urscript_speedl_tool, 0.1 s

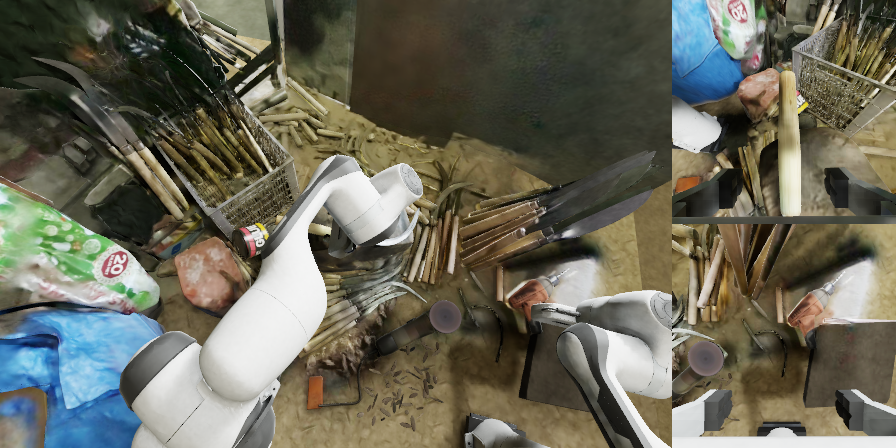R 571 832 76, 1 100 3, 97 0 -24, 78. L -9 765 313, -56 83 1, 12 7 99, 63. Camera 1159, 1 92 38, 100 -1 0

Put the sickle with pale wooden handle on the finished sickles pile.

speedl(in_tool([0.000, 0.000, 0.000, 0.00, 0.00, 0.00]), a=5) # right
rq_move(0) # right
speedl(in_tool([-0.015, 0.001, 0.029, 0.03, 0.01, -0.03]), a=5) # left
rq_move(44) # left
